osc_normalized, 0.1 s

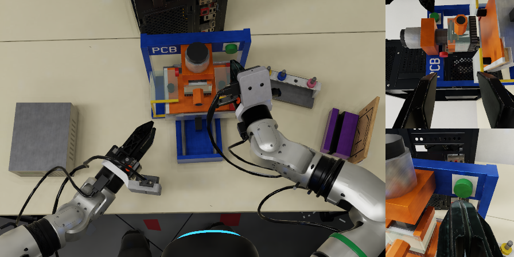R 407 -62 194, 93 30 -19, 31 -95 1, 0. L 299 92 146, 80 -60 1, 1 0 -100, 41. Camera 70 13 938, 28 0 -96, 0 -100 0

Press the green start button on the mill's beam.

[0.018, -0.002, 0.000, 0.000, 0.000, 0.000, 1.00, 0.000, 0.000, 0.000, 0.000, 0.000, 0.000, -0.03]
